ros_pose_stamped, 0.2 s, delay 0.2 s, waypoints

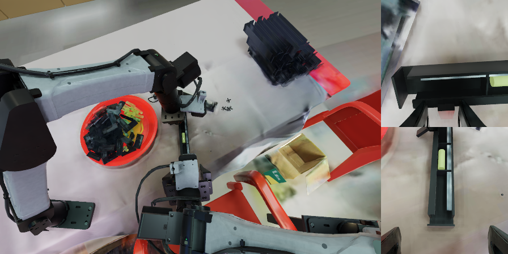R 137 34 57, 75 13 -65, 18 -98 1, 76. L 313 80 35, 1 -8 -100, -99 -11 0, 27. Camera 58 -1 563, 39 6 -92, 6 -100 -4
right_pose: {position: {x: 0.1375, y: 0.0336, z: 0.0568}, orientation: {x: -0.905, y: -0.086, z: -0.415, w: 0.032}}
right_gripper: {position: 0.0757}
left_pose: {position: {x: 0.3134, y: 0.0796, z: 0.0352}, orientation: {x: 0.744, y: -0.667, z: 0.029, w: 0.027}}
left_gripper: {position: 0.0274}

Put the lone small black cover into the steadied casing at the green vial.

right_pose: {position: {x: 0.1375, y: 0.0329, z: 0.0561}, orientation: {x: -0.905, y: -0.083, z: -0.415, w: 0.030}}
right_gripper: {position: 0.0762}
left_pose: {position: {x: 0.3126, y: 0.0802, z: 0.0370}, orientation: {x: 0.744, y: -0.667, z: 0.025, w: 0.027}}
left_gripper: {position: 0.0034}
